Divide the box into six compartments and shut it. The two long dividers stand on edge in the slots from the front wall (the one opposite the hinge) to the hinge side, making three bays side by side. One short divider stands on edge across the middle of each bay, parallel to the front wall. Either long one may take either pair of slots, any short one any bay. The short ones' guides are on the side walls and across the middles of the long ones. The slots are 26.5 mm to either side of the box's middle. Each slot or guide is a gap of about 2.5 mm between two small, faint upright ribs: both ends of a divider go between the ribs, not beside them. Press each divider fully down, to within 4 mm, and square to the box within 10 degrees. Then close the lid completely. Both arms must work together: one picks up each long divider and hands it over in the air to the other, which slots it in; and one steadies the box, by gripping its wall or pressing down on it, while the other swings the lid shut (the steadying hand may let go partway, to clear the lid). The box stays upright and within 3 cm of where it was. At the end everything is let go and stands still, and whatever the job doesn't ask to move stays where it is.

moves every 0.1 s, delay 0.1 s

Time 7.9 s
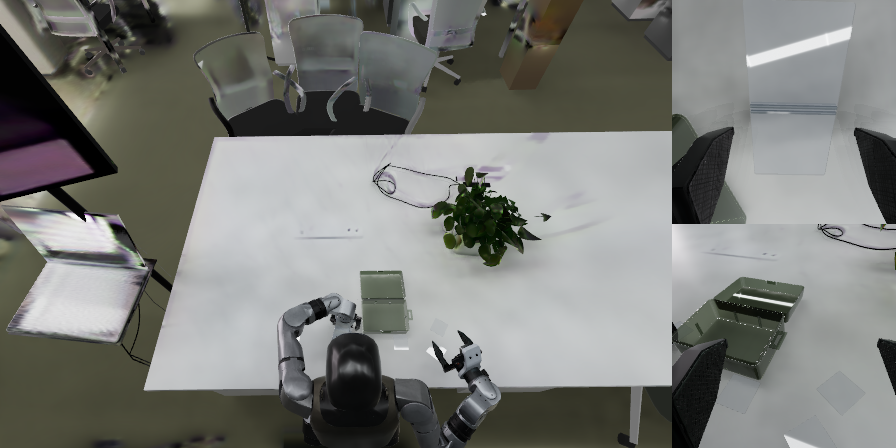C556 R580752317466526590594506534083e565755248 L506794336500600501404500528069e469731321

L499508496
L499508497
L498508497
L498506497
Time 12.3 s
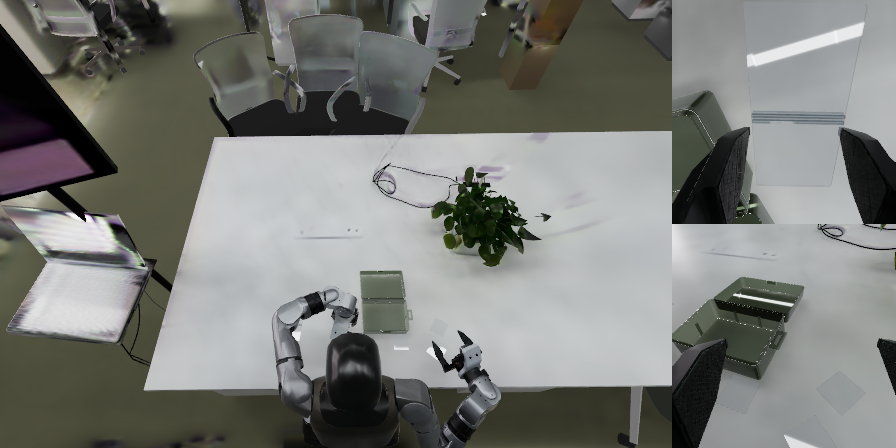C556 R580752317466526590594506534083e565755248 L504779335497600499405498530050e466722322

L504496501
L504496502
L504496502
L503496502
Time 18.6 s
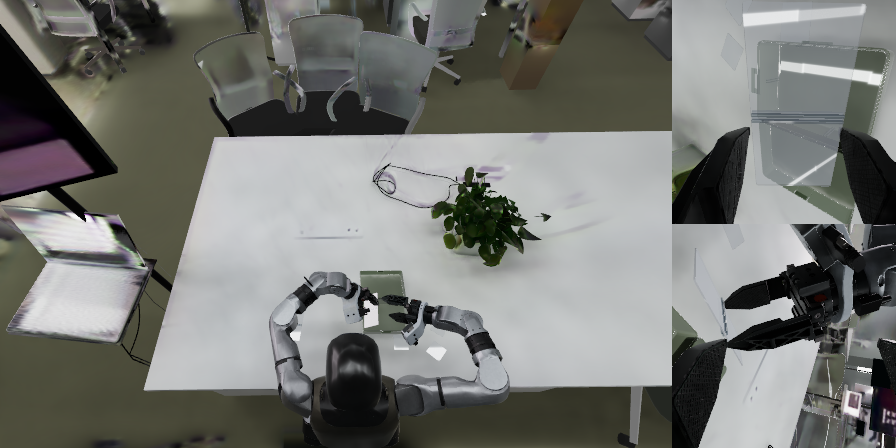C556 R535735333415542533465410524083e588705280 L527758340560579487420560497050e464722322

R499522496501495491500e501503505
R499524496501495490500e500502506
R500526495500494489500e500501507
R502529493498495488500e499499507
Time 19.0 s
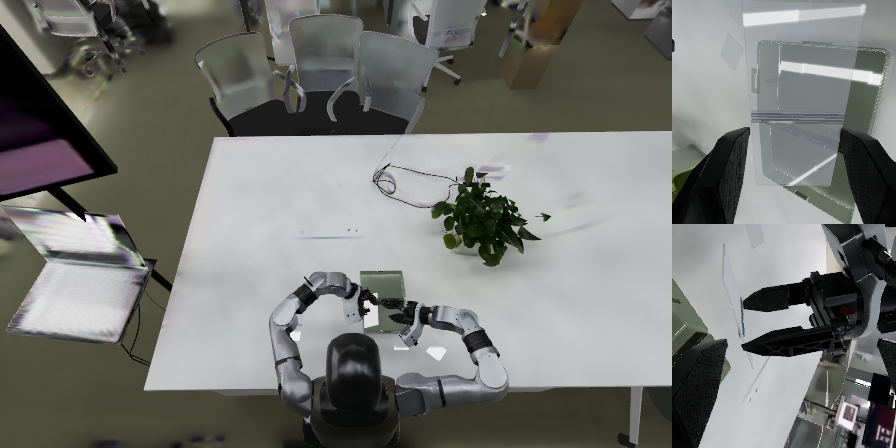C556 R534740333418549529454413517083e588707282 L527758340560579487420560497050e464722322

R502528493497495489500e499498507
R502527493497496490500e499498506
R503524493497496491500e499498506
R503520494497497492500e499497504
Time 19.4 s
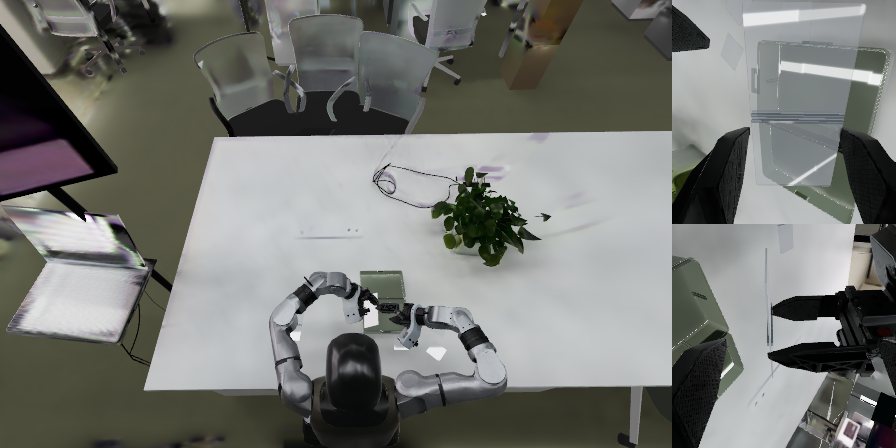C556 R534746331423558525443419513083e588706284 L527758340560579487420560497050e464722322

R502514495498498495500e499498504
R501511495497499497500e499499502
R500508496497499498500
R500505498
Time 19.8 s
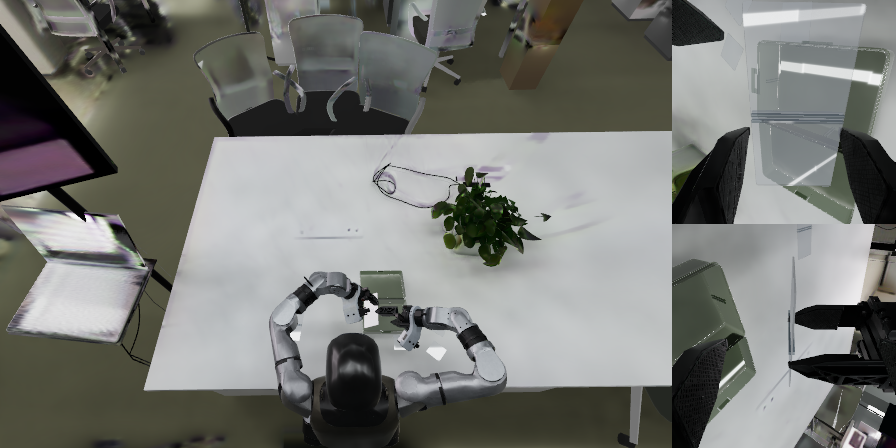C556 R535749330425562523439422513083e588706285 L527758340560579487420560497050e464722322

R499503499
hold
hold
hold
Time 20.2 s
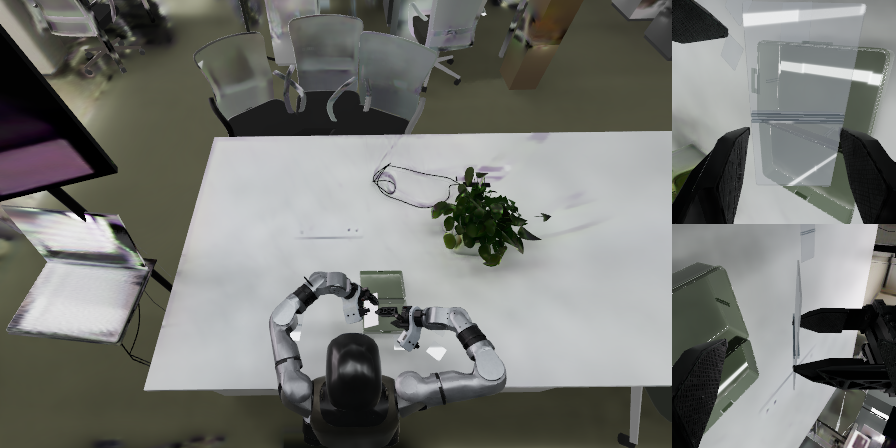C556 R535749330425562522439422513083e588706285 L527758340560579487420560497050e464722322

R497505505500499502462
R494509509500498503462
R495509509499499503476
R496508507500500501476
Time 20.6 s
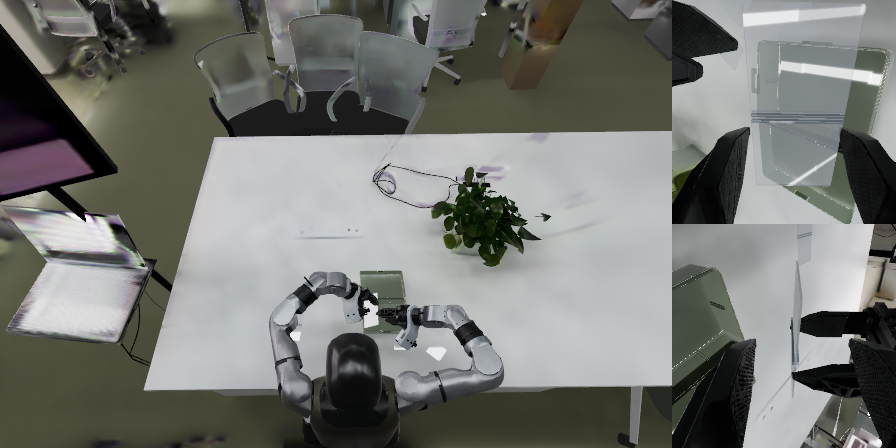C556 R533751332423560519441420512046e587707288 L527758340560579487420560497050e464722322

R495507504500501500480
R494507503500501500489
R494506501
R496505500
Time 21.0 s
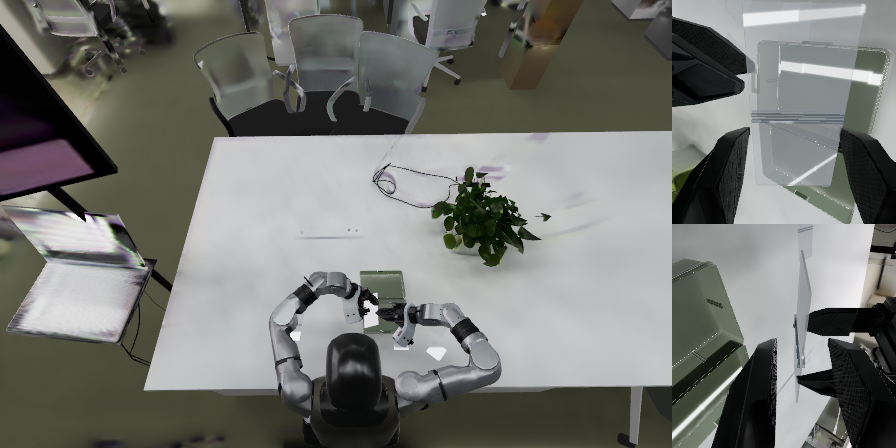C556 R531753334423560521441420513027e587708291 L527758340560579487420560497050e464722322

R496504500500500500492
R495504500500499500492
R494505500500499500495
R496504500
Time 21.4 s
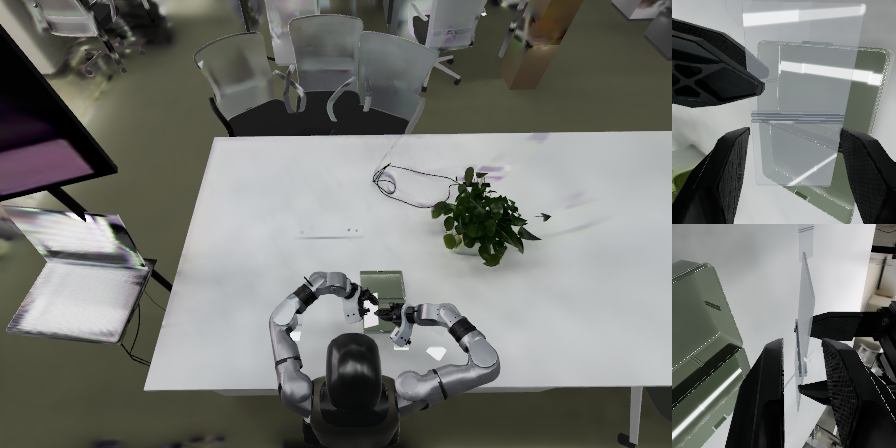C556 R529755334423560520441420513019e587708292 L527758340560579487420560497050e464722322

R498503500500500500481
R499501499500500500481
R499501498499500500494
R500502498
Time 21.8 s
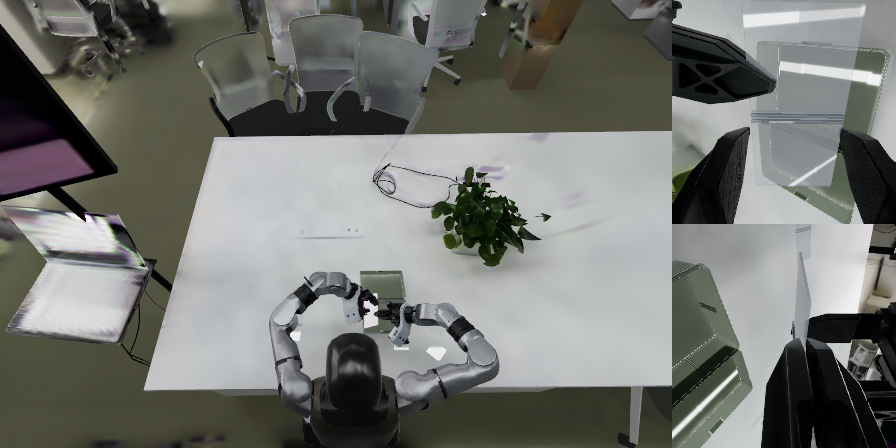C556 R529755335422560521442420512001e586709292 L526758340560579487420560496050e464722322

R500502498
R501502499
R501502499
hold
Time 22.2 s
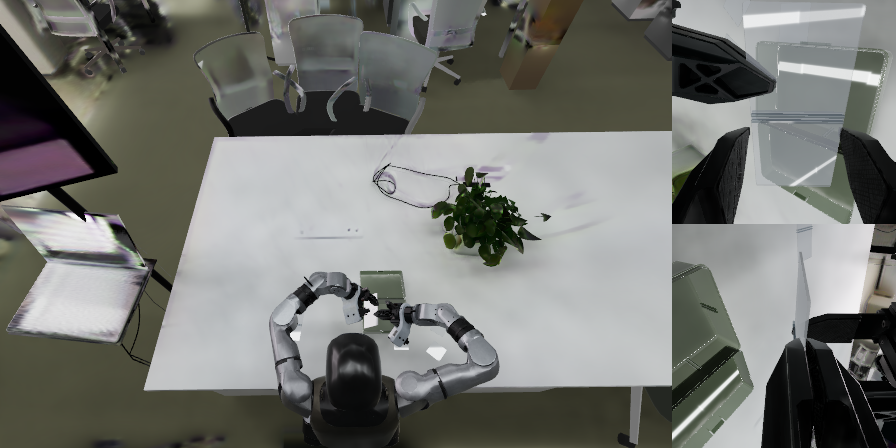C556 R529755335423560521441420513001e586709292 L526758340559579487420560497050e464722322

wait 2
L500499500500500500517
L500499500500500500517
L499500500500500500512
R498496501
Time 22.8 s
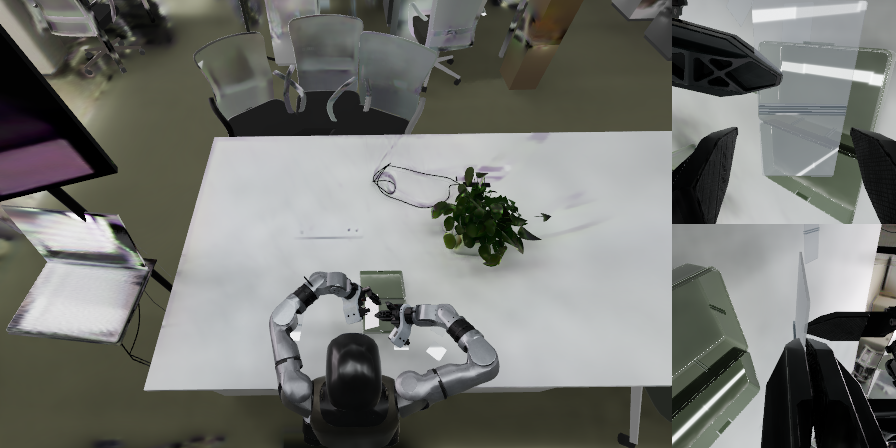C556 R529756334424562520440421514001e586709292 L527757340560579487420560497066e464722322

R498496501
R498497501
R498497501
R499498501 L496496501
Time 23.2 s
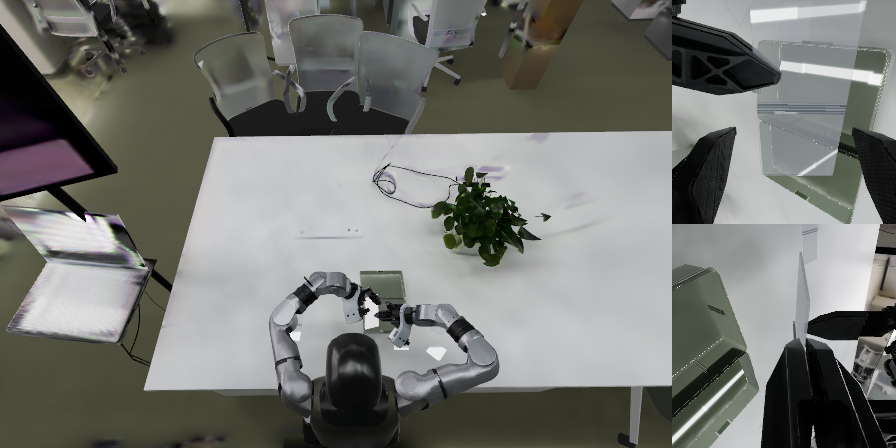C556 R529756334423561520440421514001e586709292 L527758340560579488420560496066e464721321

R499498501 L493491501
L491487502
L494490501
L498495500
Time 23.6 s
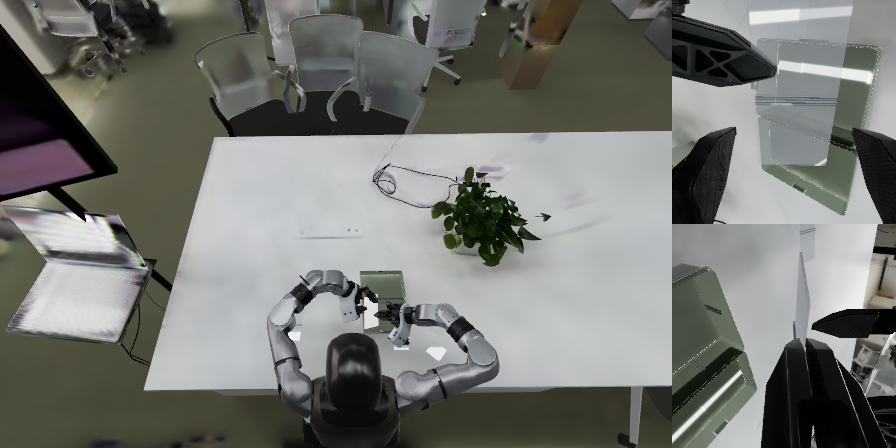C556 R529755334423561520441420513001e586709292 L524754341560579487420560496066e463720321

hold
hold
L494503504503500502500e497497499
L477513513509500507500e491493497
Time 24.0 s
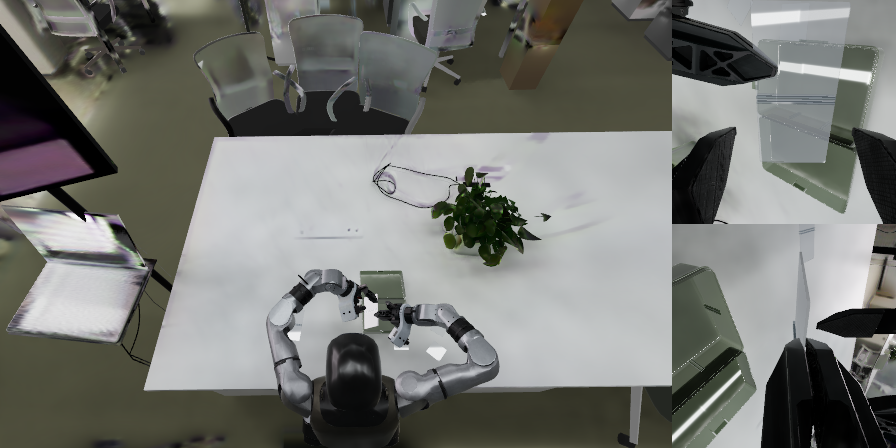C556 R529755334423561520441420513001e586709292 L523754341560579487420560496066e461719321

L452527522515500514500e482488493
L428537523517501521500e476485490
L415539516513502524500e475484487
L418534505507503523500e479486488
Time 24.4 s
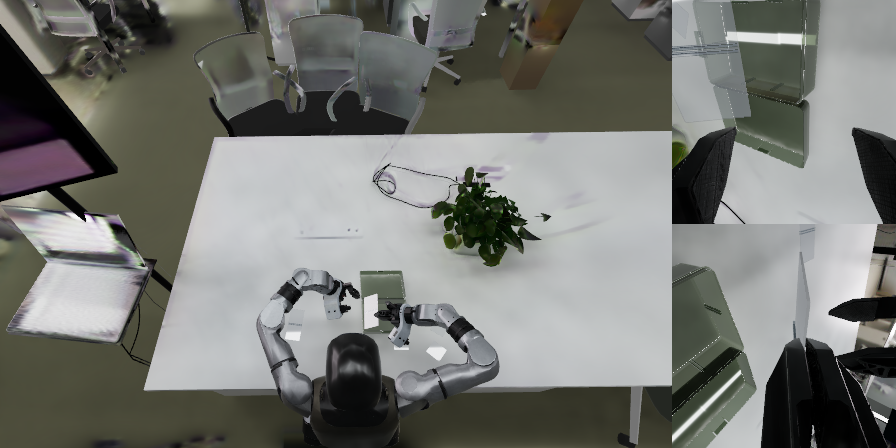C556 R529755334423561520441420513001e586709292 L502762350545589505411544505066e455715318

L439526497501502518500e487492491
L467516496499501510500e494497496
L487509497499501505500
L494504500
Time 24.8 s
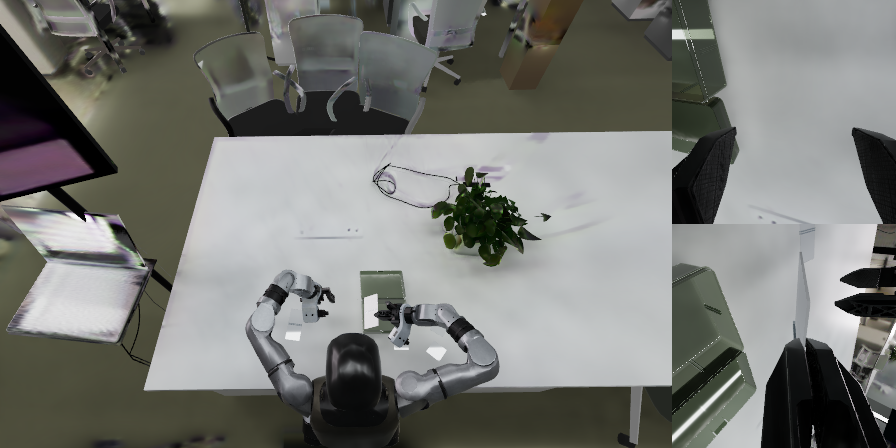C556 R529755334423561520441420513001e586709292 L488768348533594504406532507066e451712315

L495503500
L496503500
L496503501
L497502501
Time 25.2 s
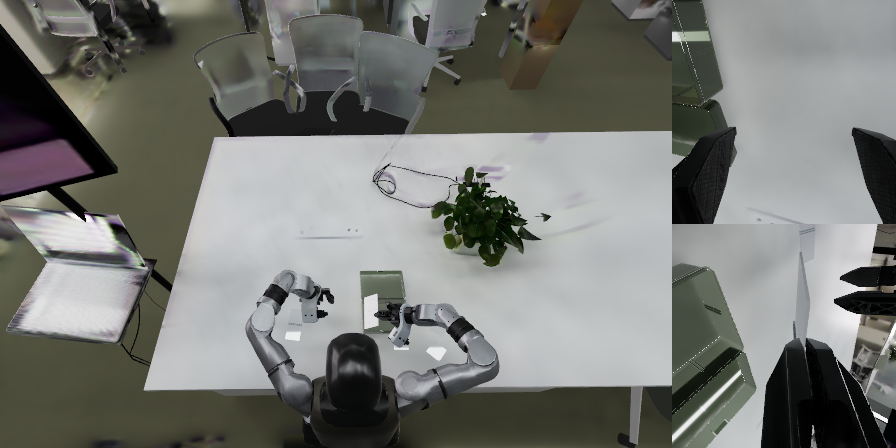C556 R529755334423561520441420513001e586709292 L487768348531595504405531508066e451712315

L498501501
hold
L495506499500500502500e500500500
L480518498500501508500e499500499
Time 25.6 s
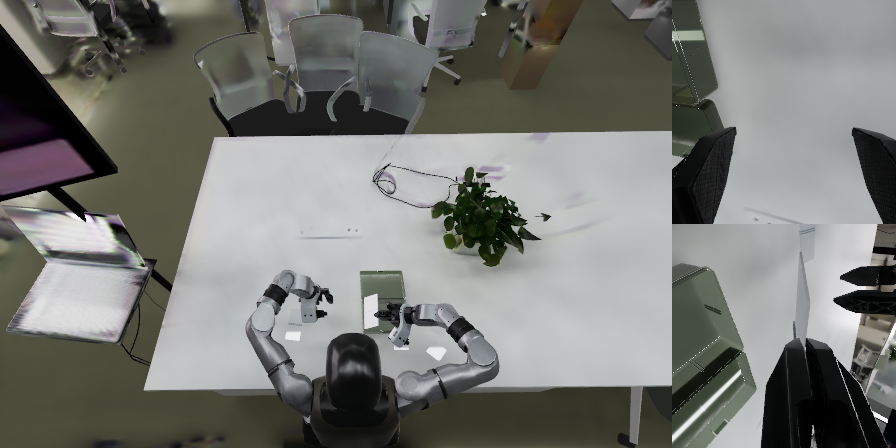C556 R529755334423561520441420513001e586709292 L486769348530595504405530508066e451712315

L461532494499502515500e497500498
L444540491499502520500e496501497
L436540487498504521500e495500497
L440533485497505519500e495500497
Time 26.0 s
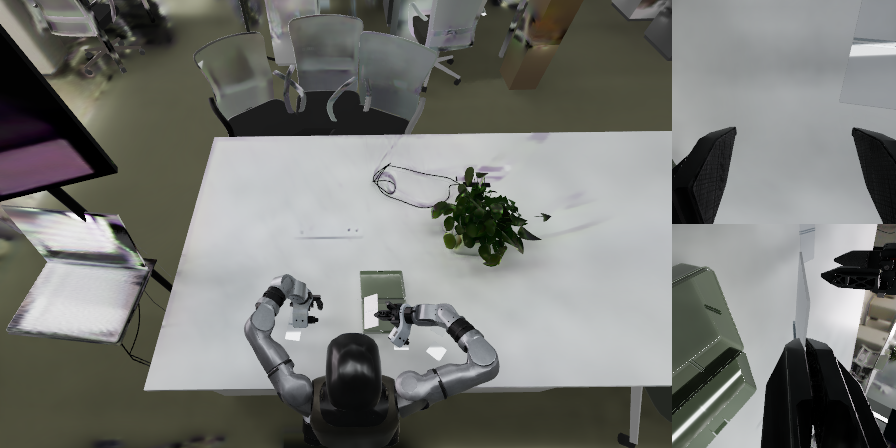C556 R529755334423561520441420513001e586709292 L471781345512599502401512510066e450712315

L454523488497505514500e497501498
L475512493498502508500e498501499
L488505497500501504500
L495502498
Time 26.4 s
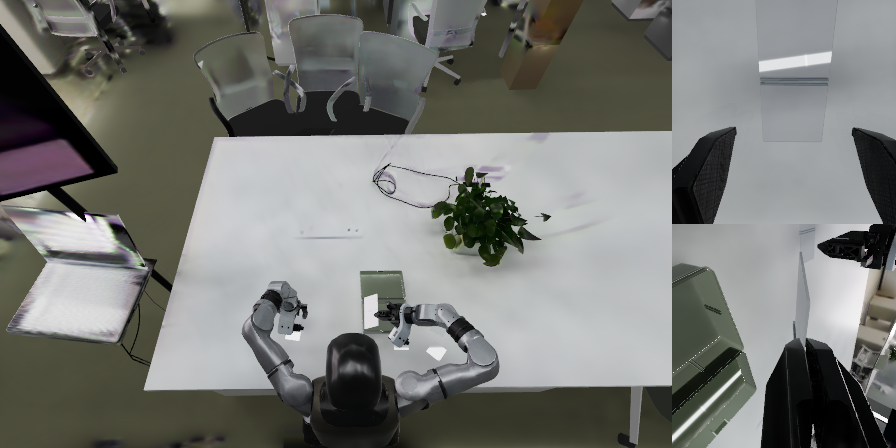C556 R529755334423561520441420513001e586709292 L461786342501600500401501514066e449712314

L496502498
L497501499
L496501500
L497501499
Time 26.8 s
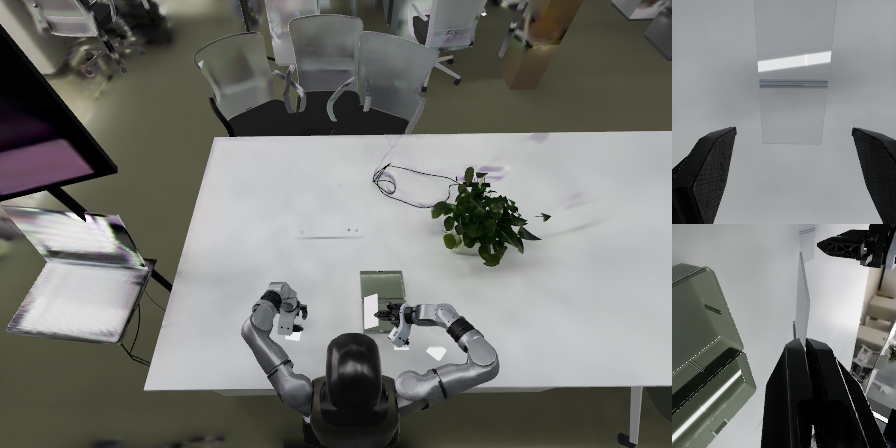C556 R529755334423561520441420513001e586709292 L461786342501600500401501515066e449712314

L498501500
hold
hold
R501504498501496494500
R502508495501492488500
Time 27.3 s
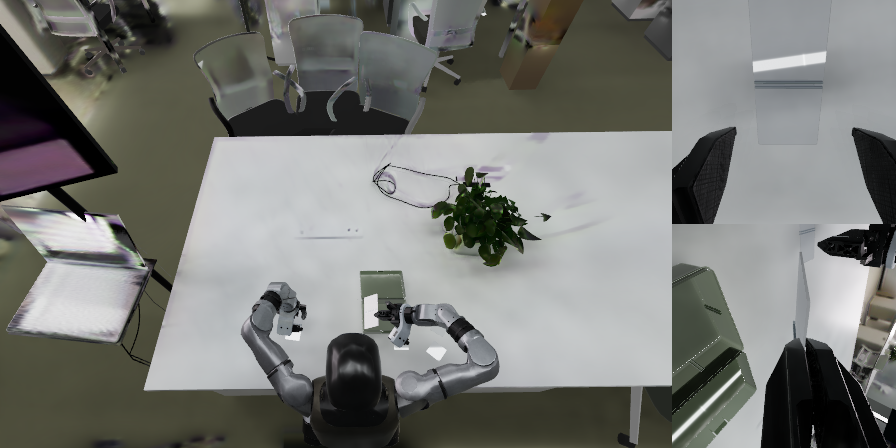C556 R529755334424562520440421513001e586709293 L460786342500600500401500515066e449712314

R505510494502490483500
R507510494502489481500
R510509497503490481500
R511508498504490481500
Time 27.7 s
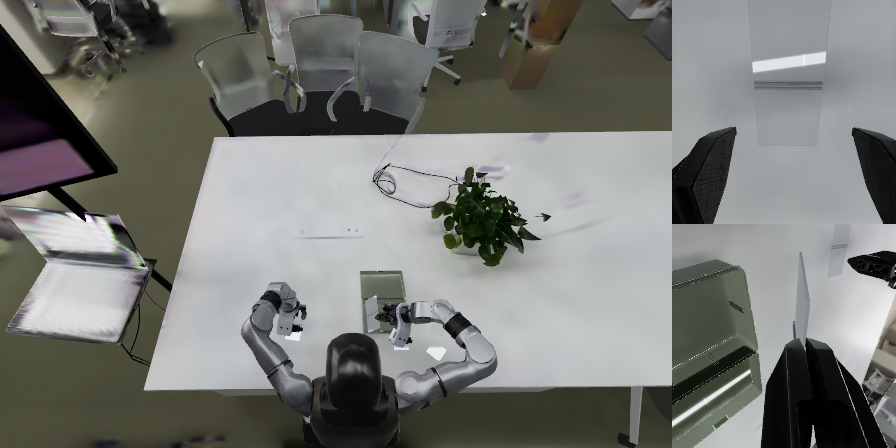C556 R530758332436576513424435501001e585708295 L460786342500600500401500515066e449712314

R515509501505492480500
R517510502505492480500
R518513504505492480500
R519516505505492480500
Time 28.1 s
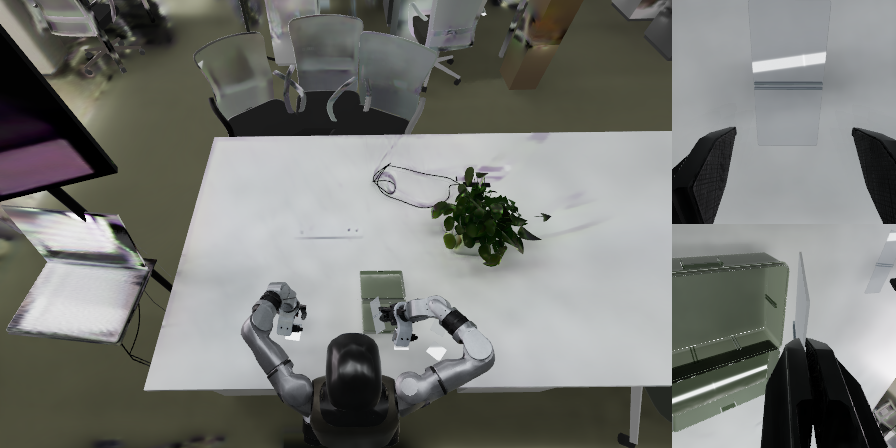C556 R535761333454588512412455489001e584707297 L460786342500600500401500515066e449712314

R521516508506493480500
R523515509507493480500
R524512510507492480500
R523509510507493481500
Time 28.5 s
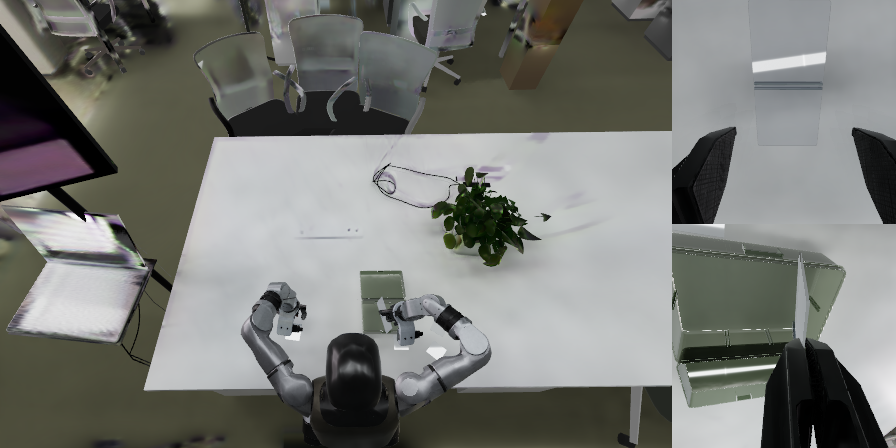C556 R542766335473595516405477478001e582707300 L460786342500600500401500515066e449712314

R517506508505495486500
R515504508505496488500
R513503507504496488500
R513502507504497489500
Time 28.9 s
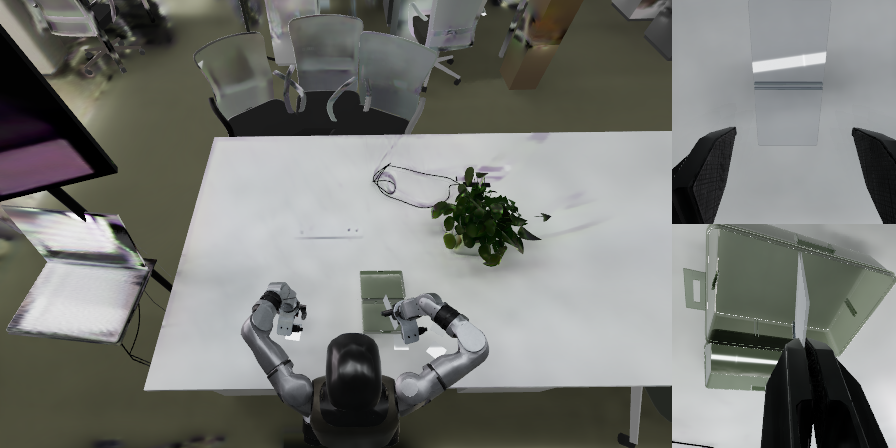C556 R546767338486597520405492471001e581707301 L460786342500600500401500515066e449712314

R511502506504497490500
R508502504503498493500
R504504502501498497500
R503506501
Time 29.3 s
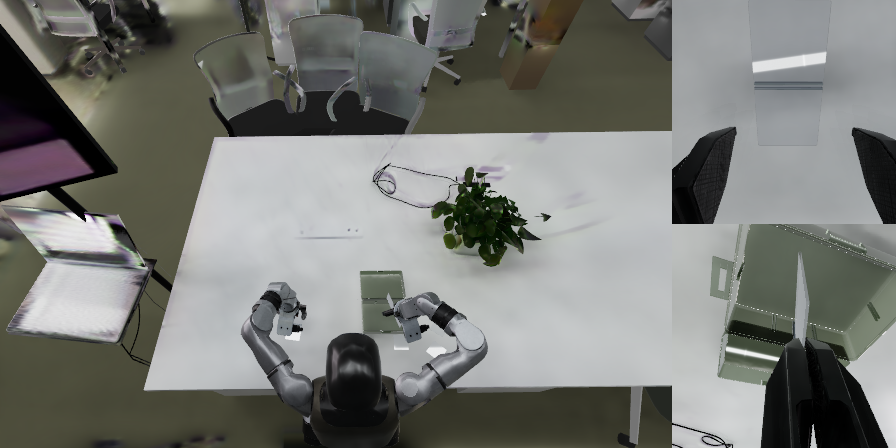C556 R549767339493597523405500468001e581707302 L460786342500600500401500515066e449712314

R503507501
R503508501500500500500
R502507501
R502505501
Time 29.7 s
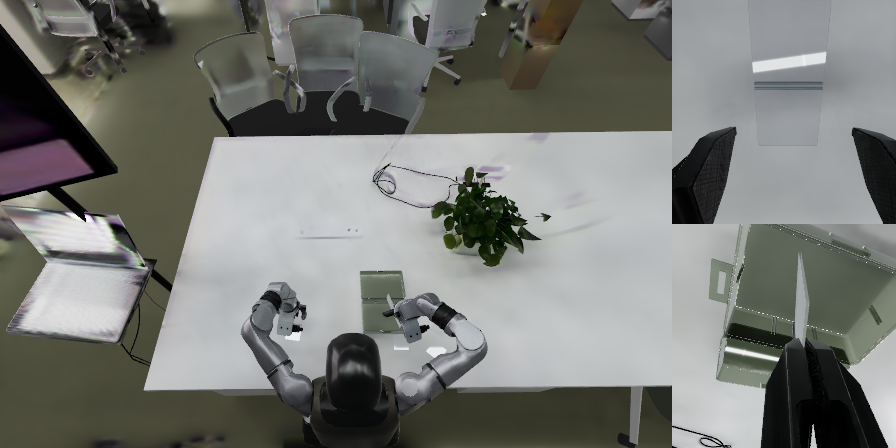C556 R549769339491597522405499468001e581707302 L460786342500600500401500515066e449712314

R502503501
R502503501
R502503501
R502502501
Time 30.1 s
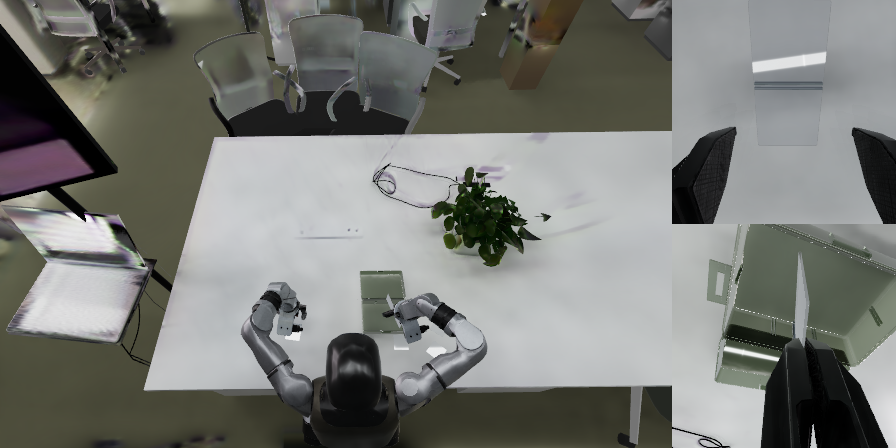C556 R549770339492597523405499468001e581707302 L460786342500600500401500515066e449712314

R502501501
hold
hold
hold
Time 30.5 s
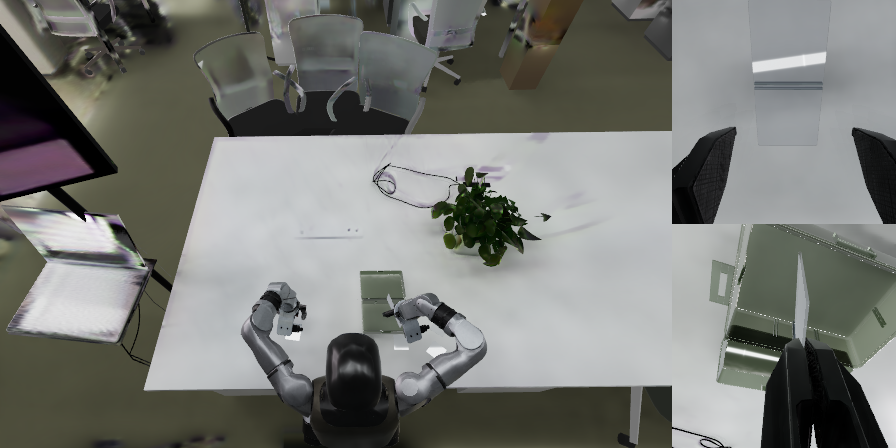C556 R549770339492597523405500468001e581708303 L460786342500600500401500515066e449712314

R500504501499501500500
R500507502499502499500
R500511502
R500511502
R501510502
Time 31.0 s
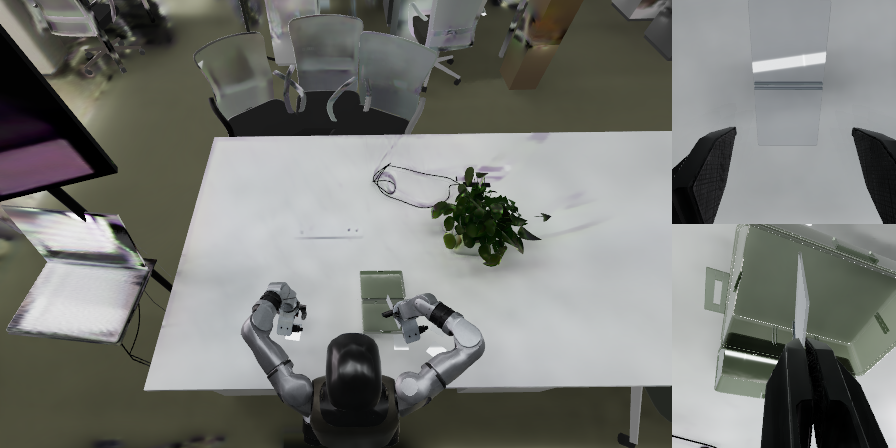C556 R549774340493597521405500469001e580709304 L460786342500600500401500515066e449712314

R500508502
R500505501
R499504501501502500500
R499503500501504500500
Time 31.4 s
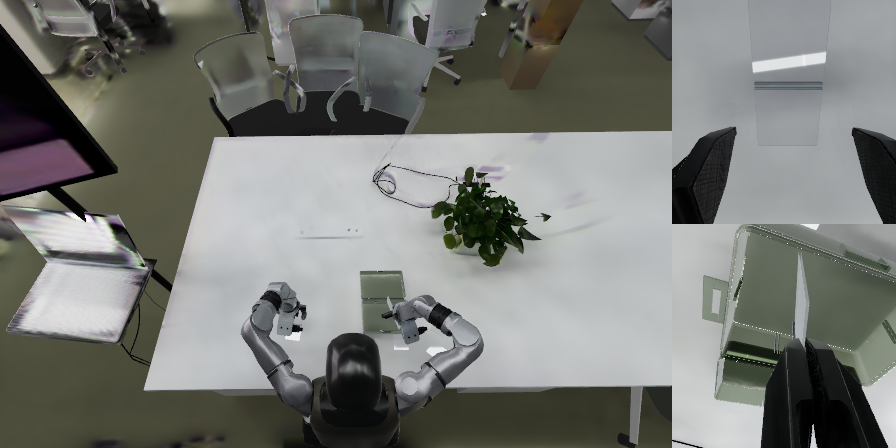C556 R549776340493597522405500470001e580710305 L460786342500600500401500515066e449712314

R497502500500511500500
R495501499499517501500
R495501499499522501500
R495500499500523501500
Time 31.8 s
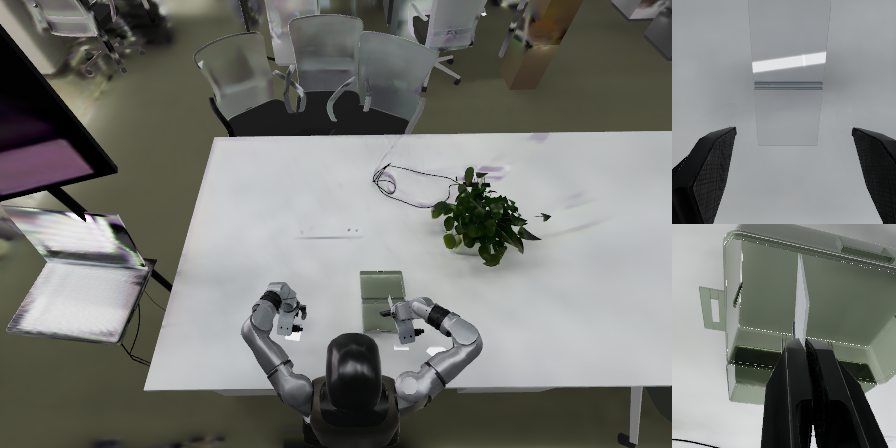C556 R549777340498597523401501487001e580711305 L460786342500600500401500515066e449712314

R496500499500515501500
R497499499500507501500
R499499499
R499500498
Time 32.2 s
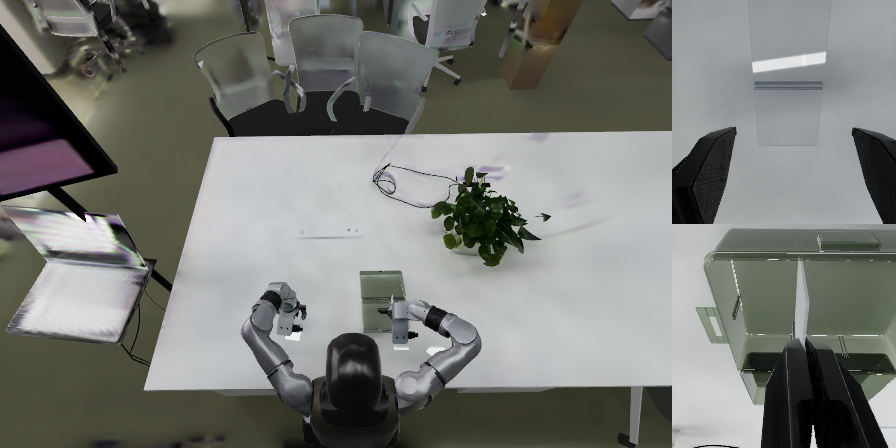C556 R548777340501597524400501500001e580712305 L460786342500600500401500515066e449712314

R499500498
R499499499
hold
hold
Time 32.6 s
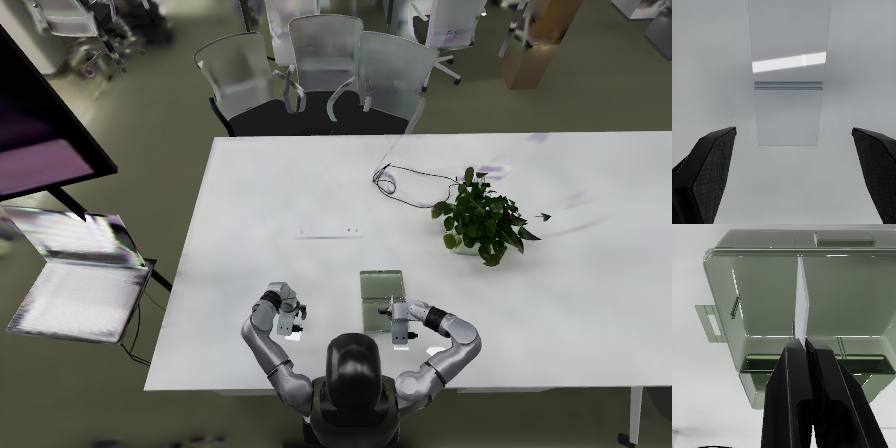C556 R548777340501597523400500500001e580712305 L460786342500600500401500515066e449712314

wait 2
R500500500
R501501501
R501503501
R501504501
R501505500
R500506500
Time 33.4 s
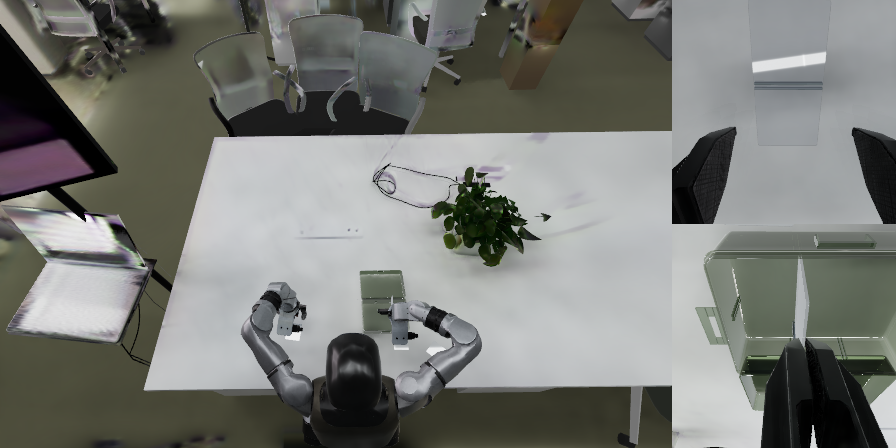C556 R548777340500597523400500500001e580712305 L460786342500600500401500515066e449712314

R500507500
R500507500
R501505500
R501504500
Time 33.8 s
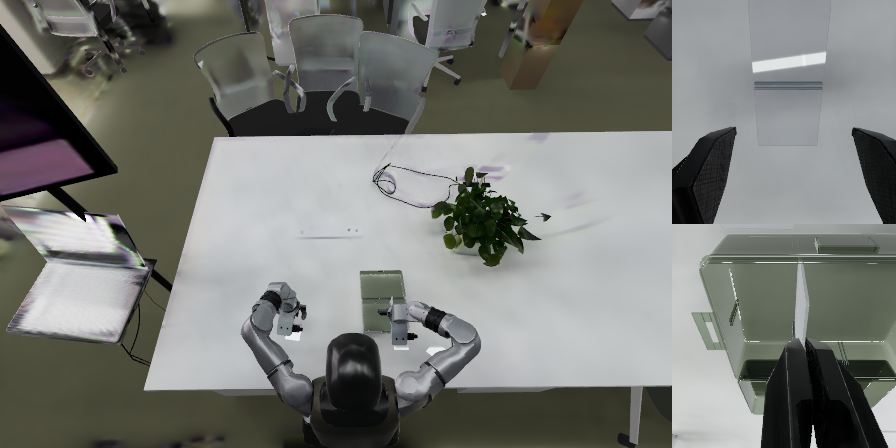C556 R548779340500597523400500500001e580713306 L460786342500600500401500515066e449712314

R501503500
R501502500
hold
R500502500
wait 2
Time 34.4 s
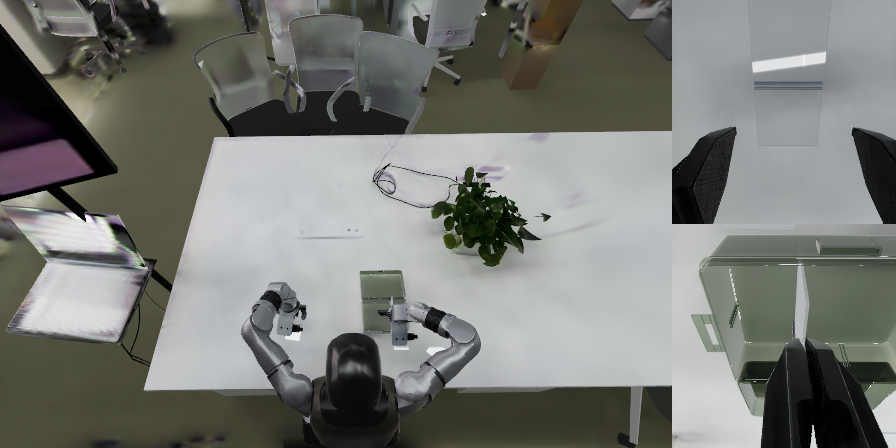C556 R548779340500597523400500500001e580713306 L460786342500600500401500515066e449712314

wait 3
R500505500
R500510500
R500512500
R500511501
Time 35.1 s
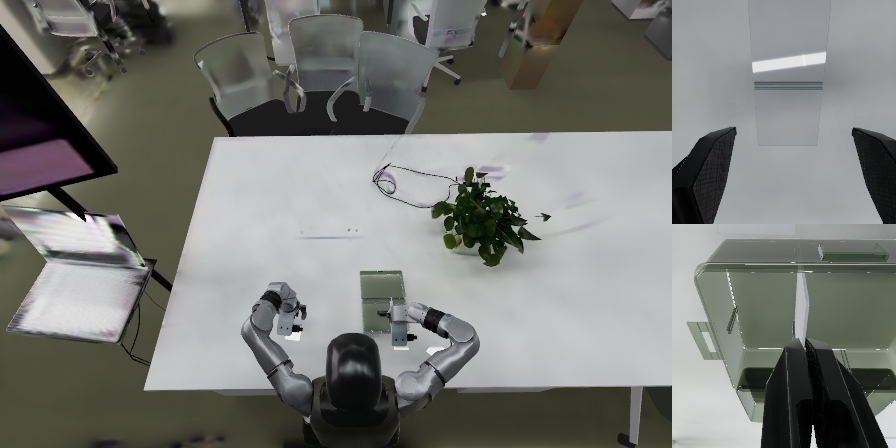C556 R548782340500597523400500500001e579714306 L460786342500600500401500515066e449712314

R501506501
R501505501
R500505501
R501506501
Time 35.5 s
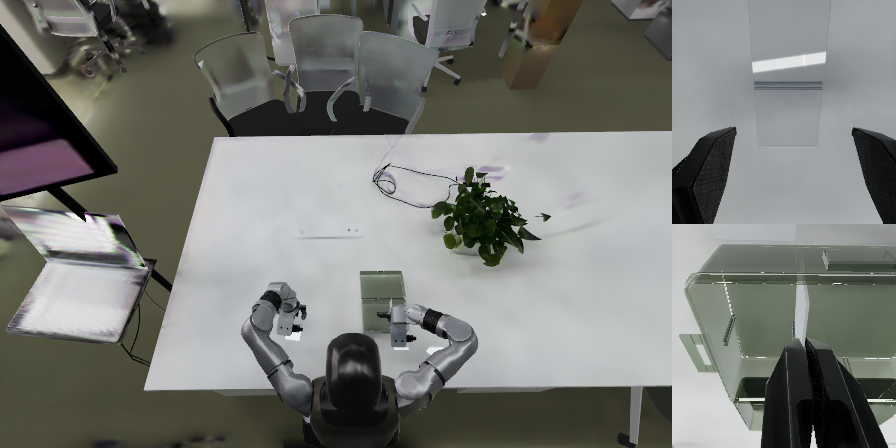C556 R548785340500597523400500500001e579716307 L460786342500600500401500515066e449712314

R500506501
R500506501
R500506500
R501505499
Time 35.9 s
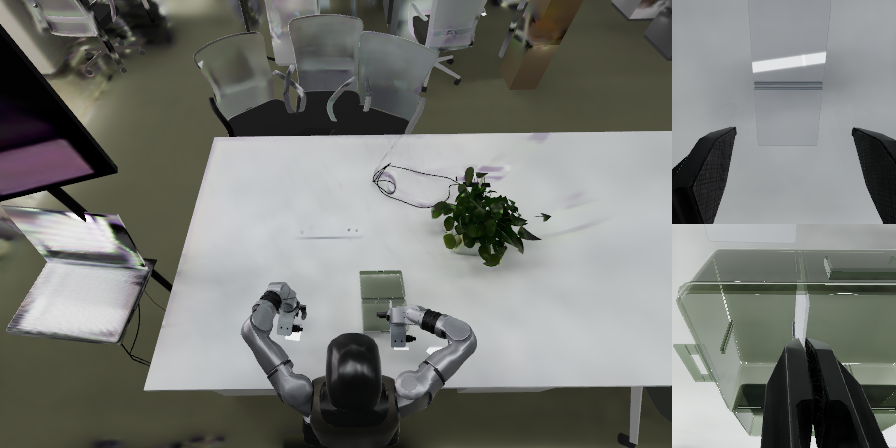C556 R548786340500597524400500500001e579717307 L460786342500600500401500515066e449712314

R501504499
R501504497
R501504497
R501504497
R501504497
R501504497
R501504497
R501504497
R501504497
R501504497
R501504497
R501504497
R501504497499500500514
R501504496499500500512
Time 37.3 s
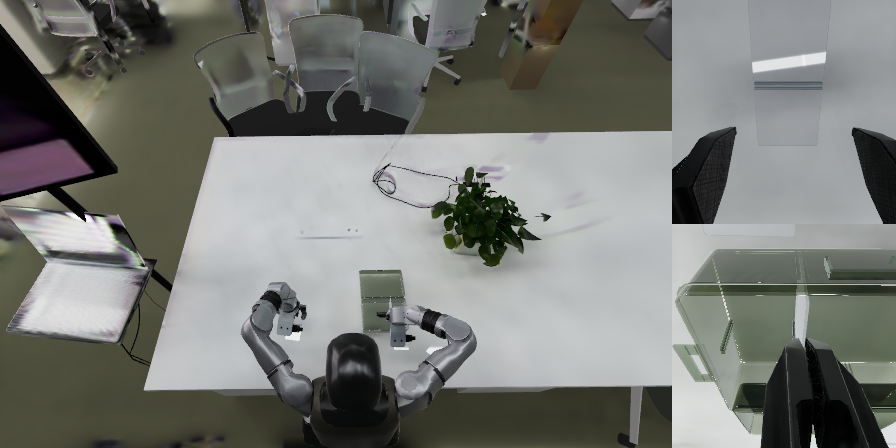C556 R548787341500597524400500500004e579717307 L460786342500600500401500515066e449712314

R501503497499499500507
hold
hold
hold
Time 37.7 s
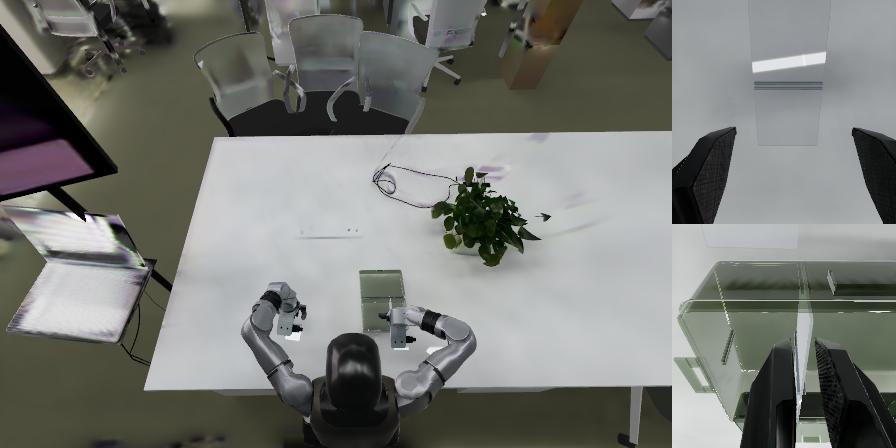C556 R548788340500597523400500500012e579717307 L460786342500600500401500515066e449712314

R499492502
R499486504501500500500
R499478503501501500506
R499474501501501501506
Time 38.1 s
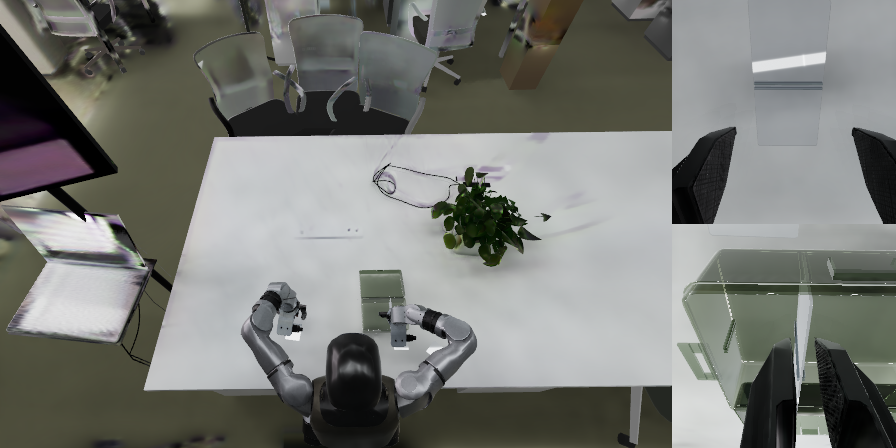C556 R548784341501597525400501500014e579715307 L460786342500600500401500515066e449712314

R498475499
R497479499
R483487497499499508528
R470492495498499515528
